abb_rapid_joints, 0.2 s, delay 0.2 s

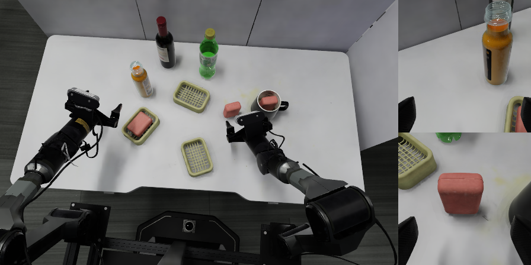R joints 26 98 -31 9 -23 -8, 353 -155 88, 73 29 -62, 37 -93 0, 86. L joints -2 73 -30 50 -8 -33, 348 276 175, 82 -12 -57, -26 -95 -17, 98. Camera 41 -29 921, 30 1 -95, 8 -100 1
T_ROB_R: MoveAbsJ [25.7,97.8,-30.9,8.7,-22.7,-7.5], vmax, fine, tool0;
T_ROB_R: g_MoveTo 86.5;
T_ROB_L: MoveAbsJ [-2.3,73.3,-29.7,49.8,-7.9,-33.3], vmax, fine, tool0;
T_ROB_L: g_MoveTo 98.4;

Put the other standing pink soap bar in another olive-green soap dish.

T_ROB_R: MoveAbsJ [25.6,104.6,-36.8,7.3,-22.9,-6.6], vmax, fine, tool0;
T_ROB_R: g_MoveTo 85.4;
T_ROB_L: g_MoveTo 99.4;
